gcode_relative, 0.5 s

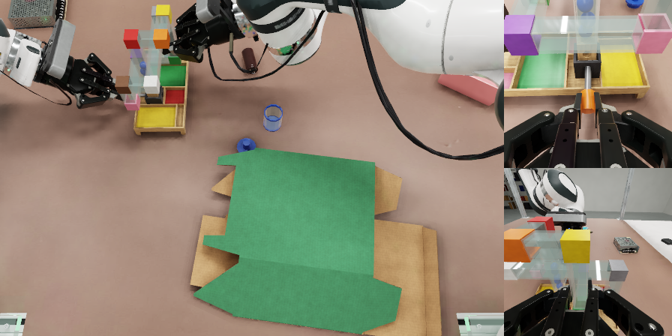R 597 164 149, 0 89 -45, 100 0 1, 24. L 539 279 53, -1 -79 -61, -100 2 0, 16. Camera 20 -6 834, 40 -1 -92, -1 -100 1

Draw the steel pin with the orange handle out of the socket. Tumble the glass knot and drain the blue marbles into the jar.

T1 G91 G1 X0.7 Y0.2 Z0.0 A0.1 B0.1 C0.0 S0.0
T2 G91 G1 X0.0 Y0.0 Z0.0 A0.0 B0.0 C0.0 S0.5
